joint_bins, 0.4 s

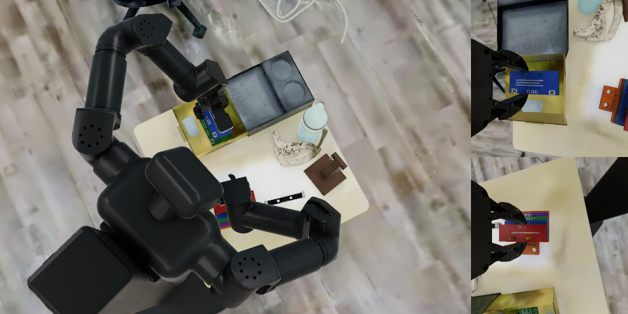R joints -63 -23 128 -120 22 55 52, 177 -45 51, 0 0 -100, 54 84 0, 50. L joints -91 39 -138 -107 27 38 -26, 347 222 78, 0 0 -100, -94 34 0, 64. Camera 9 -213 1981, 14 14 -98, 69 -72 0

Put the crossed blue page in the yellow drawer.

132 130 128 136 127 124 125 90 128 128 128 128 128 128 128 125
